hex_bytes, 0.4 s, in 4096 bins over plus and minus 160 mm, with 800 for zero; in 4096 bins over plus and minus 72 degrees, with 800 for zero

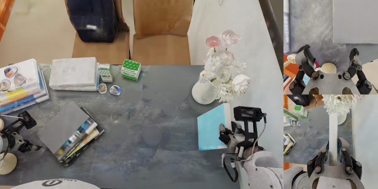R 273 634 129, -9 71 70, 99 16 -4, 25. L -506 810 122, 15 95 28, 74 8 -67, 113. Camera 871, -2 93 37, 100 2 0

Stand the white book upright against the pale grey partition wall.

7ECAE584271280E7CCFFF7FB7FF8018008008000FF
